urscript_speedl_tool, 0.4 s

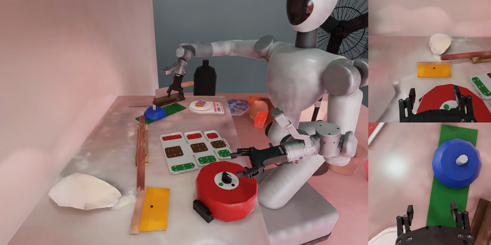R -67 530 1223, -24 90 -36, -81 1 58, 69. L 156 434 494, -95 30 -3, -4 -4 100, 70. Camera 646, 0 51 86, 100 1 0

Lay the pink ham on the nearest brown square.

speedl(in_tool([-0.080, -0.071, -0.050, 0.07, -0.05, -0.15]), a=5) # right
rq_move(0) # right
speedl(in_tool([0.000, 0.000, 0.000, 0.00, 0.00, 0.00]), a=5) # left
rq_move(0) # left
